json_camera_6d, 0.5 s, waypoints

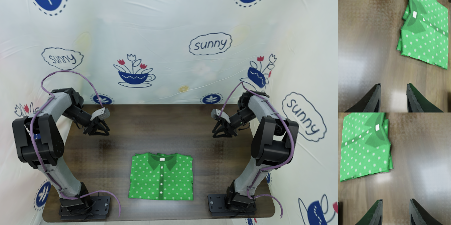R 212 96 821, -71 54 46, 13 -54 83, 27. L -286 86 814, 69 53 49, 19 52 -83, 27. Camera 880, 3 -56 -83
{"right": {"position": [0.212, 0.096, 0.821], "rotation": [-0.695, -0.647, -0.315, 0.126, -0.540, 0.832], "gripper": 0.027}, "left": {"position": [-0.286, 0.086, 0.814], "rotation": [0.698, -0.669, -0.257, 0.192, 0.520, -0.832], "gripper": 0.027}}

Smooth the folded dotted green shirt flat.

{"right": {"position": [0.215, 0.093, 0.819], "rotation": [-0.710, -0.625, -0.325, 0.136, -0.574, 0.808], "gripper": 0.027}, "left": {"position": [-0.289, 0.083, 0.811], "rotation": [0.724, -0.631, -0.279, 0.188, 0.570, -0.800], "gripper": 0.027}}
